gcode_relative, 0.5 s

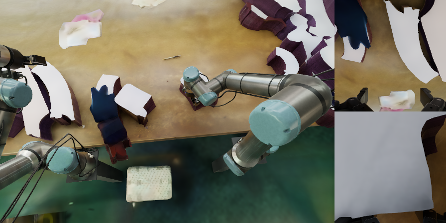R 331 -185 54, 6 -13 -99, -90 -45 0, 64. L 375 529 430, 49 0 -87, -1 100 0, 87. Camera -180 3 1058, 41 -3 -91, -9 -100 -1

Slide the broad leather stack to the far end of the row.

T1 G91 G1 X79.6 Y-75.3 Z0.0 A0.2 B0.1 C1.8 S64.5
